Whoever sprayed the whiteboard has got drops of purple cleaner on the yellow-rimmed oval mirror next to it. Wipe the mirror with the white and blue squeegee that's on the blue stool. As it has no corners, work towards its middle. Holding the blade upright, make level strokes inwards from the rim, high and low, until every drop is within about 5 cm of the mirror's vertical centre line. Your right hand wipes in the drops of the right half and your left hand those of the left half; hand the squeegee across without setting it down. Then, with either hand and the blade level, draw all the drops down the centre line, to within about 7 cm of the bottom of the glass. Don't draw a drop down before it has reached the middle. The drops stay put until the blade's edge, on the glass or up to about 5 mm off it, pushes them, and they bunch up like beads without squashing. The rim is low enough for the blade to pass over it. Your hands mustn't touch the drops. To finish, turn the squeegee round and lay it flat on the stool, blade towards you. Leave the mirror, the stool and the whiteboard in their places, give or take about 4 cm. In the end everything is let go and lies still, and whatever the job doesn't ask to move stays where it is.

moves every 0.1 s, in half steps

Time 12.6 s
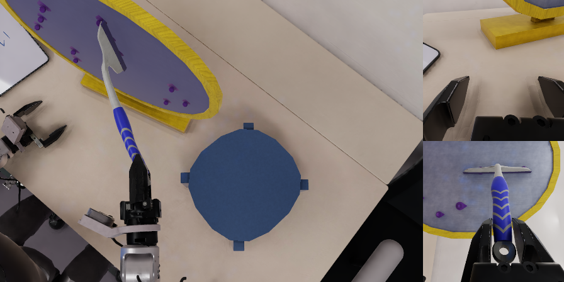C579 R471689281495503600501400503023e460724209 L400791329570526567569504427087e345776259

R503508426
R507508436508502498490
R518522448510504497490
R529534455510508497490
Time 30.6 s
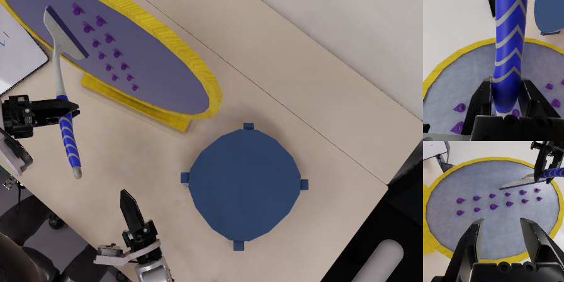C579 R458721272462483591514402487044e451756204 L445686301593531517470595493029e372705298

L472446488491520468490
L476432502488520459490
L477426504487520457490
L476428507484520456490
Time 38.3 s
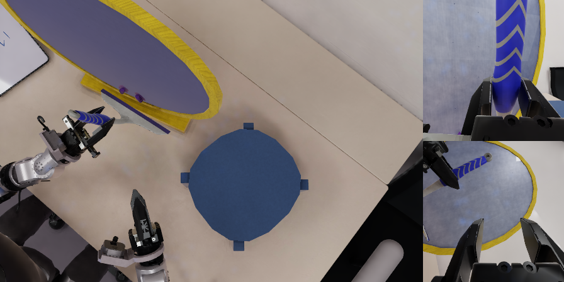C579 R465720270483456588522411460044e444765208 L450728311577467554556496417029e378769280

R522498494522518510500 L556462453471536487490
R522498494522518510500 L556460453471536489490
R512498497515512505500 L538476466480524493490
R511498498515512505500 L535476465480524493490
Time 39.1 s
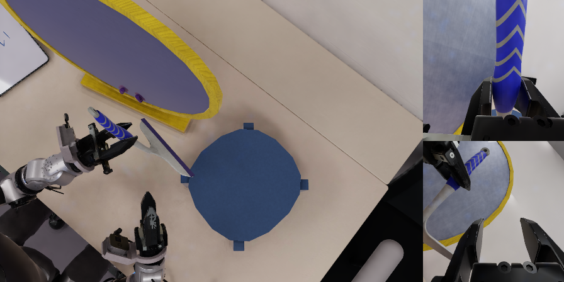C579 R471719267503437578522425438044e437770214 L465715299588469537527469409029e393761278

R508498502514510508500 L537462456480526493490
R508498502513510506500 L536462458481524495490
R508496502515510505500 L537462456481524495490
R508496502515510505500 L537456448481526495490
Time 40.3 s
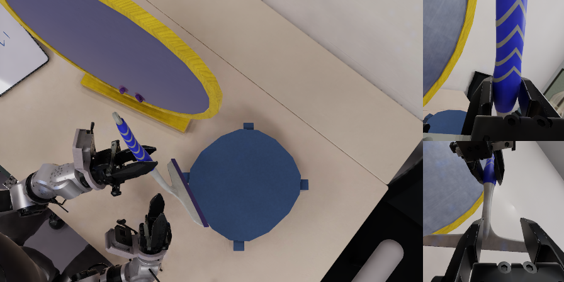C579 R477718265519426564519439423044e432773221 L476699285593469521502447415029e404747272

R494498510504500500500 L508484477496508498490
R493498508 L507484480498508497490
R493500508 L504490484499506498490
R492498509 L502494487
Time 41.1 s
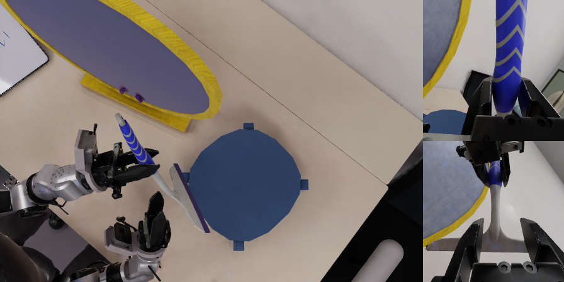C579 R476718266519425563519440422044e431773222 L478697283593469519500445416029e405745272

L500496488
L499496491
L499496494
L498498497
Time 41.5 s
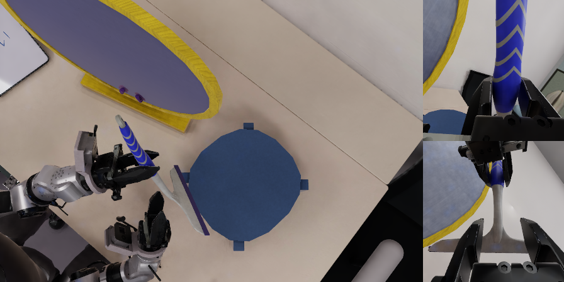C579 R476718266519425563519440422044e431772222 L478697282593469519499446416029e405745271

hold
hold
hold
hold
R502484515
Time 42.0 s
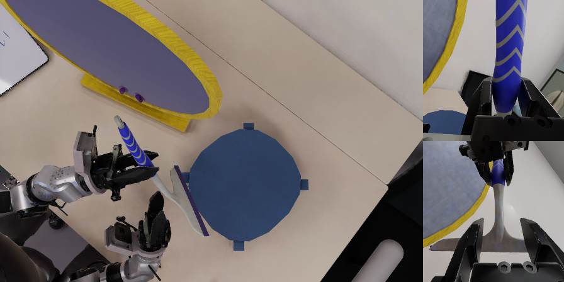C579 R476718267519424563519440422044e432772222 L477696282593468518498446416029e405745271

R505470532
R510460541498498501492
R510460541497498502492
R511470531497500502495
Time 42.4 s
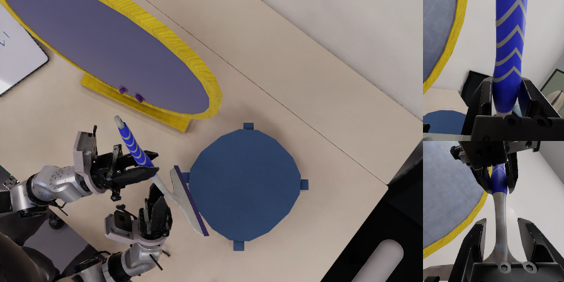C579 R477711273518424562520441422037e435770227 L477696282593468518498446416029e405745271

R510480524
R505492513498502501463
R504498507498500501463
R501500502498500501477
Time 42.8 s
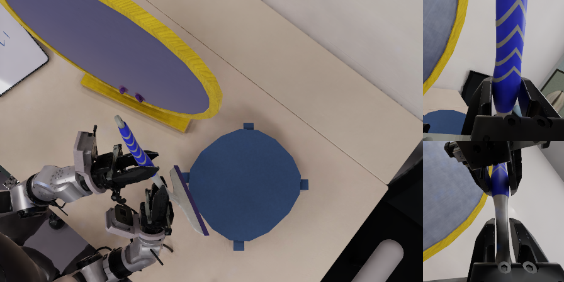C579 R478709275519424562520441422016e436769229 L477697282593469519498446416029e405745271

R501500502498500501485
R501500502498500501485
R501500502497500499485
hold
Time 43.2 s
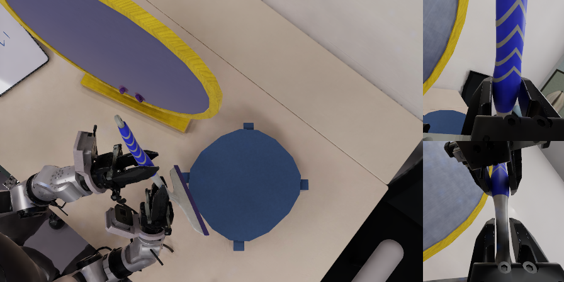C579 R478709275519424563520440422016e436769229 L477697282593468519498445416029e405745271

hold
hold
hold
L502500499500500500519
L502500499500500500519
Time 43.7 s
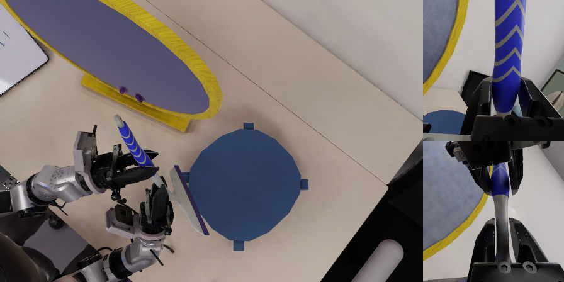C579 R479709275519425564520439423016e436769229 L477696282593468518498446416037e405745271

L500500500500500500516
R498498497
R498498497
hold
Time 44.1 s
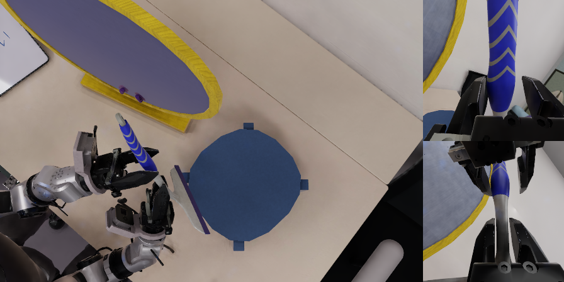C579 R479709275519425564520439423016e436769229 L477696282593468518498446416046e405745271

hold
L475510496
L449518488
R519498493500512512490 L429522481
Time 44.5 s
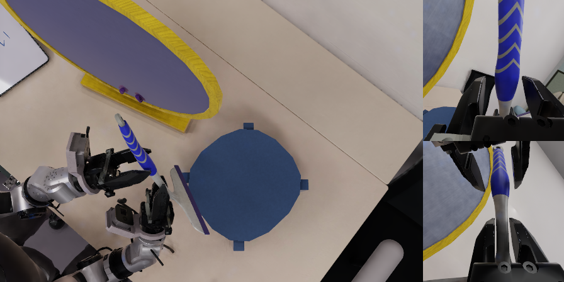C579 R479709275520425563520440423016e436769229 L472699282593469520499445417046e404749271

R540496489497522523490 L425520474
R553496483492532530490 L451510480
R557496483491534533490 L478504485
R554502482492532535490 L496502493
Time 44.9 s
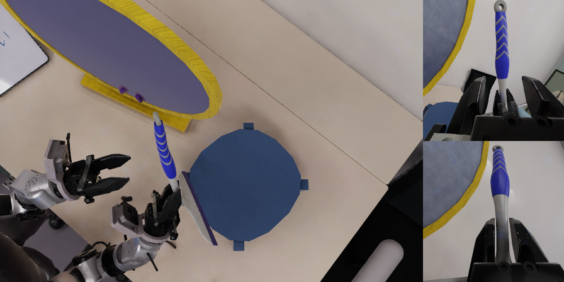C579 R487708272542432561518441421016e434769232 L464700280593467519498446416046e401754270

R554506485493530536490 L501504497
R550512487494528538490 L502506499
R550516487495526540490 L502506499
R547522489496524541490 L502506499
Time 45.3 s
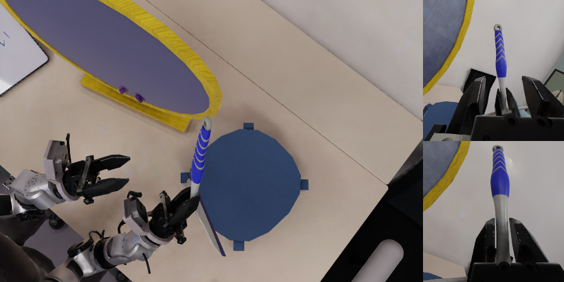C579 R496710270565446554519443420016e432766238 L464700279593468519498446416046e401754270

R545526490497524543490 L502504499
R540532493497520543490
R536534495497518543490
R532538500497514543490
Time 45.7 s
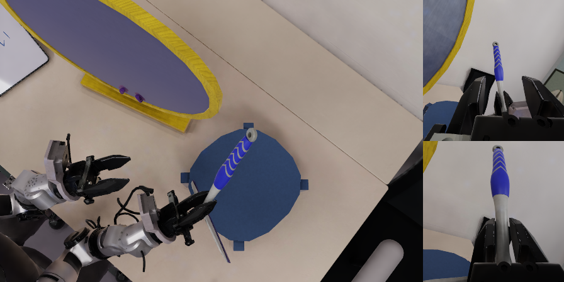C579 R503715268582465545523449417016e432763244 L464701279593468519498446416046e401754270

R529542502498514545490
R526550505498510545490
R526552505499508547490
R525554506498506548490
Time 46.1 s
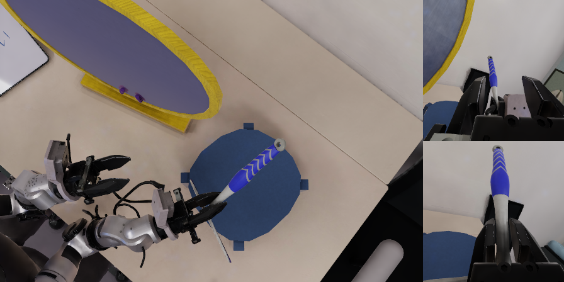C579 R508723268591488540531457415016e432758249 L464701279593468519498446416046e401754270

R521556509498504548490
R518560508495504547490
R515560510495502547490
R513562511494500545490
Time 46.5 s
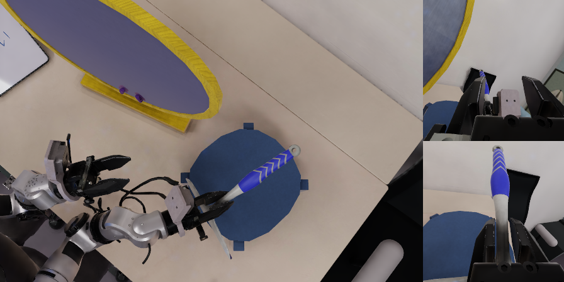C579 R511734269591515538541466415016e435752251 L464701279593468519498446416046e401754270

R512562512496498544490
R508564514494496545490
R506562515494494545490
R505566516491494544490
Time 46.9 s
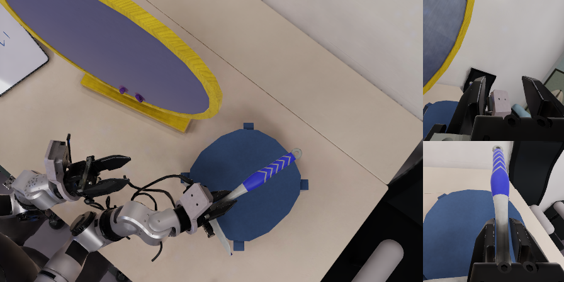C579 R513746271583540539550477417016e440748252 L464701279593468519498446416046e401754270

R501568518491492544490
R499544514494494529490
R501536513496496516490
R502530515498496508490
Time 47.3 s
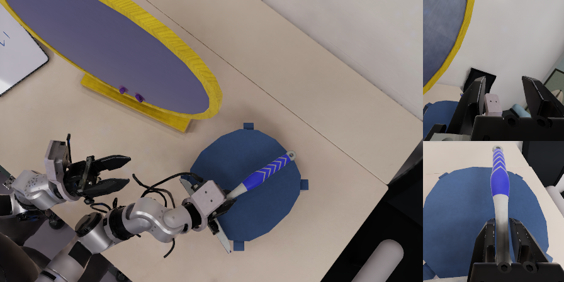C579 R514756272573556539555484418016e442745251 L464701279593468519498446416046e401754270

R505528516499496505490
R505524516500496504490
R504520511
R505514509498496501490
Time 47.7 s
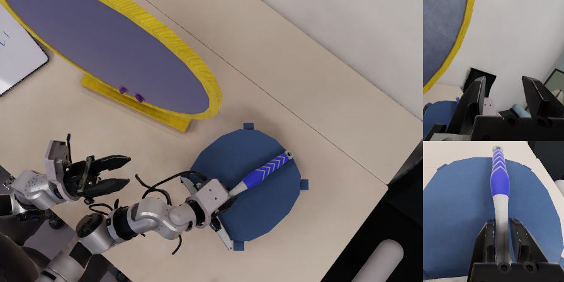C579 R514761273571559539556487419016e443745251 L464701279593468519498446416046e401754270

R505508509
R503506512498496501490
R502506508
R500508507
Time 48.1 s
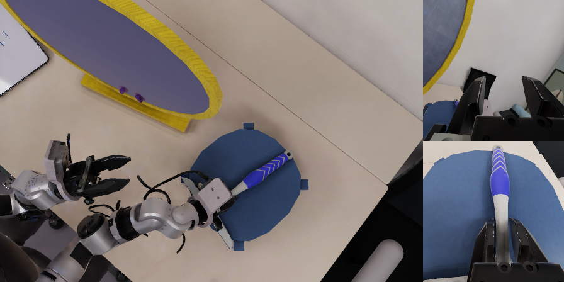C579 R515764274569560539557487419016e443745250 L464701279593468519498446416046e401754270

R500502507
R500500507
R497500506
R497498506
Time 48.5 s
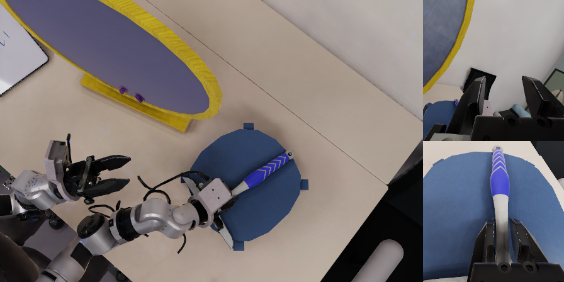C579 R515764274570560539557487419016e443746250 L464701279593468519498446416046e401754270

R497498506
R497500506
R497500506
R496498505
R498500504
hold
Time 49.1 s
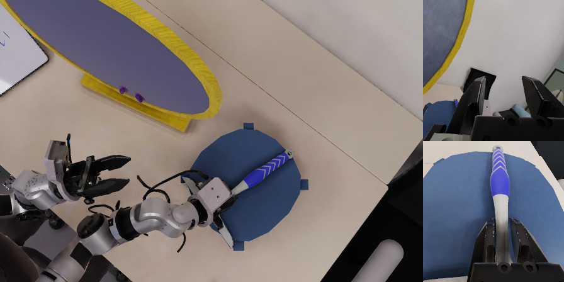C579 R515764274570560539557486419016e443746250 L464701279593468519498446416046e401754270

hold
hold
R498498501500500500525
R498500501500500500525
R500498500500500500520
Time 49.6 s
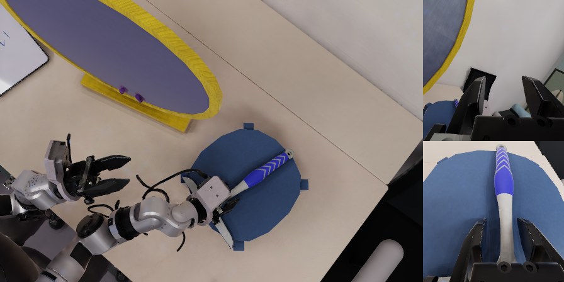C579 R514765275569560540558487420038e443746250 L464701279593468519498446416046e401754270

R504496495
R504496495
R502496496
R503498498
R489476490
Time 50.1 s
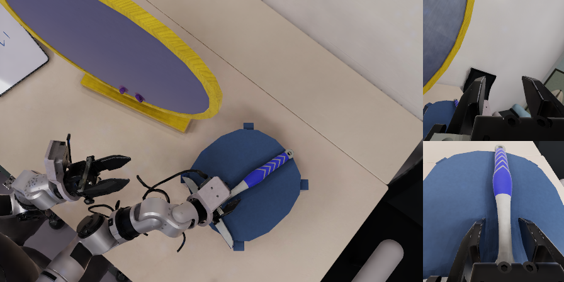C579 R514764275569560540558487420039e443746250 L464701279593468519498446416046e401754270

R475454485502500496500
R473436477508500486500
R475432480513498479500
R481434483517496474500
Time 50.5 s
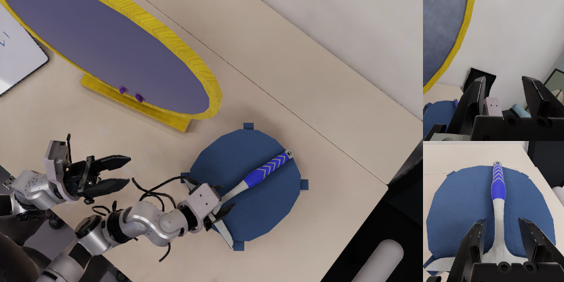C579 R510754272573552545558487420039e441749250 L464701279593468519498446416046e401754270

R485434486520496470500
R491458492514498480500
R495478499507498489500
R498496504
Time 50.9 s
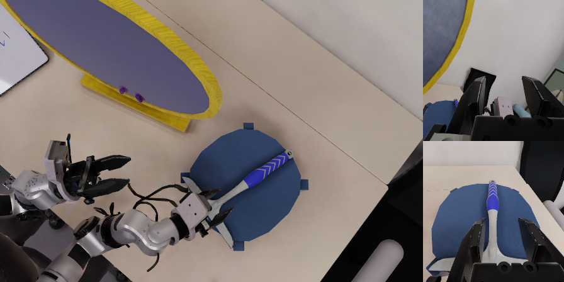C579 R509747270578540548557486419039e440751249 L464701279593468519498446416046e401754270

R497502506
R499504505
R498506504
R499504503
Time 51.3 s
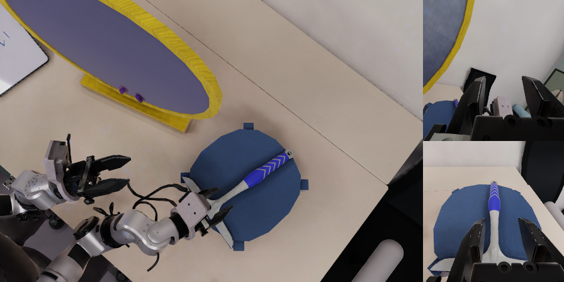C579 R509747270578540549558486419039e440751249 L464701279593468519498446416046e401754270

hold
hold
hold
hold
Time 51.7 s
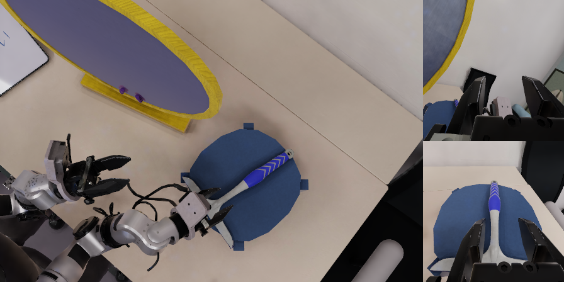C579 R509748271578540549558486419039e440752249 L464701279593468519498446416046e401754270

hold
hold
hold
hold
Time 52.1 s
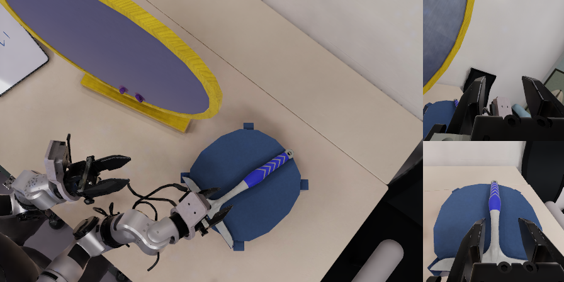C579 R509748271578540549558486419039e440752249 L464701279593468519498446416046e401754270

hold
hold
hold
hold
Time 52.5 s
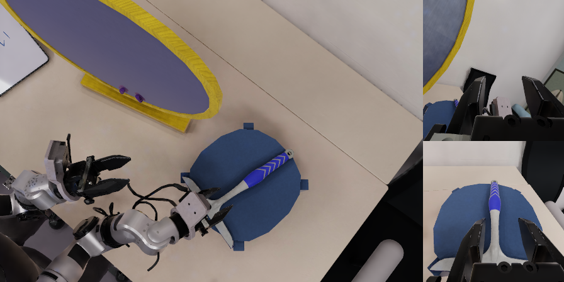C579 R509748271578540549558486419039e440752249 L464701279593468519498446416046e401754270

hold
hold
hold
hold
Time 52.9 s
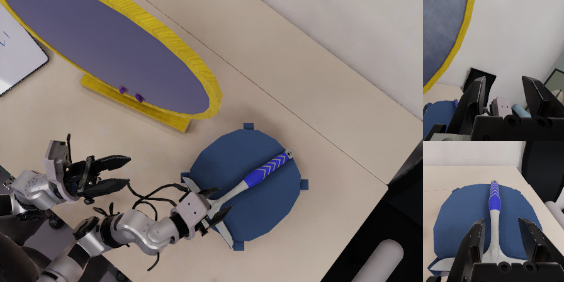C579 R509748271578540549558486419039e440752249 L464701279593468519498446416046e401754270

done
